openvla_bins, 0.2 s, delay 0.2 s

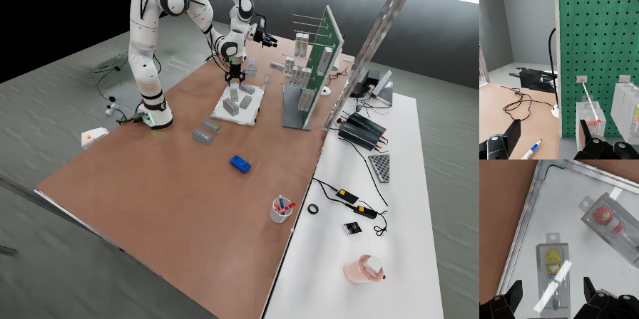R -37 -537 1383, -7 60 80, 99 -7 13, 76. L 266 -838 1375, 95 29 15, -15 80 -58, 71. Camera 876, 6 -60 -80

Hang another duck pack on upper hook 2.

125 136 140 128 127 127 217 128 128 128 128 128 128 204
